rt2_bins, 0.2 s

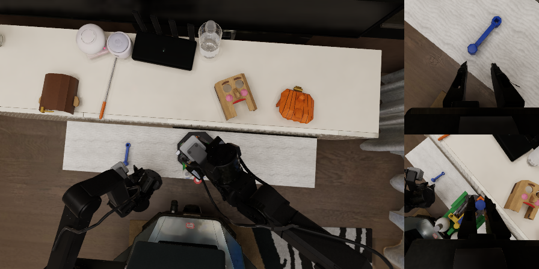R 387 -11 237, 47 56 -68, 76 -65 -1, 13. L 275 232 -71, 43 43 -79, 63 -78 -8, 37. Camera 384 -34 870, 5 1 -100, 8 -100 -1

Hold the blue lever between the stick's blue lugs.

0 128 128 128 128 128 128 255 125 132 130 131 121 138 159
